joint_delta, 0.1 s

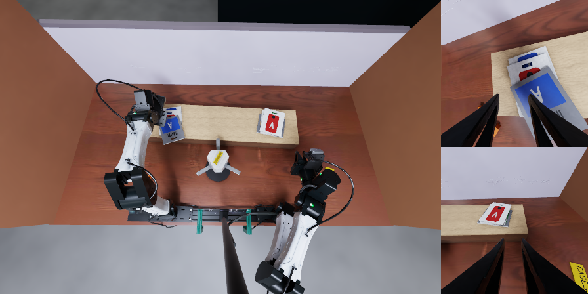R joints -31 28 24 -20 -26 -12, 247 -314 206, 93 -5 -37, -5 -100 1, 27. L joints 11 98 81 -40 -3 21, 434 322 175, 53 13 -84, -14 -96 -24, 44. Camera 23 32 896, 34 -1 -94, 1 -100 1

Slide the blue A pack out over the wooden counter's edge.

R500500500500500500501 L502411391588509643499
